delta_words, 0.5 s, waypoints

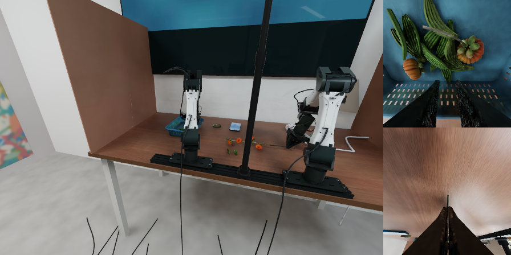R 553 438 778, -31 95 5, -16 -1 -99, 1. L 20 419 1035, 1 100 -2, 35 1 94, 32. Camera 459, 0 38 92, 100 0 0

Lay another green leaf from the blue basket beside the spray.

R down 1 tipaway 0 close 1 L left 5 away 1 ccw 1 tipleft 1 open 1
